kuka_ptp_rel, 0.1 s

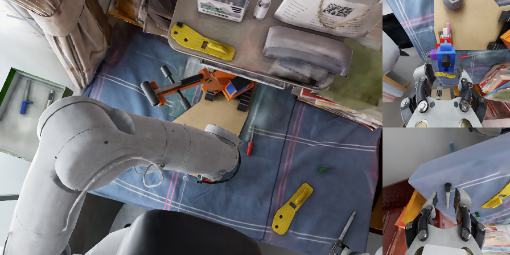R joints 27 -55 -126 -112 -118 17 21, 147 -495 42, 6 -1 -100, 29 96 1, 40. L joints -45 -101 46 -102 157 14 35, 296 -20 205, 0 1 -100, 99 -15 0, 55. Camera 218 8 1192, 16 4 -99, 27 -96 0

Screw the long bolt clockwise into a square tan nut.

L: PTP_REL {A1 0.45, A2 -0.22, A3 0.22, A4 0.15, A5 0.18, A6 -0.24, A7 -0.25}
L: GRIP(55.7)
